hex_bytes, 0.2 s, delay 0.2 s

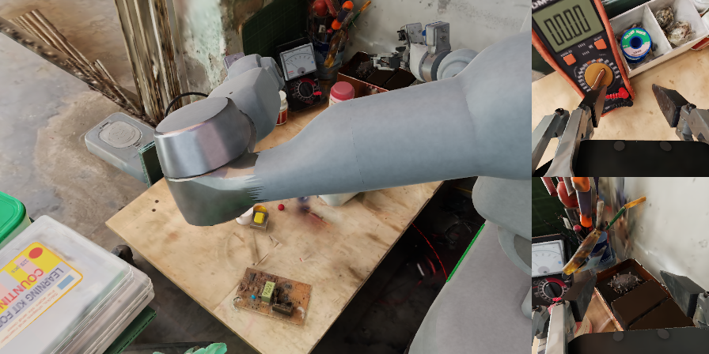R 288 701 1044, -33 41 85, 93 0 36, 81. L -76 765 811, -17 87 46, 92 -2 38, 58. Camera 864, -1 75 67, 100 1 0

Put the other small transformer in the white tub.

80080080080080080032662E76C75E93077D5A56E6
